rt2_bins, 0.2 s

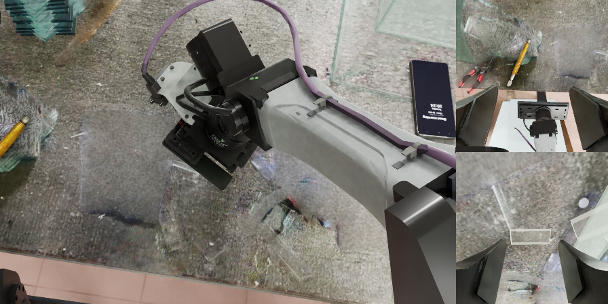R 264 -7 30, 14 30 -94, 90 -43 0, 65. L 272 278 296, 43 1 -90, 1 -100 -1, 87. Camera 1 2 699, 38 -2 -93, 13 -99 8

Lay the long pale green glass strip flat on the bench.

0 144 128 140 122 131 118 63 128 128 128 128 128 128 0
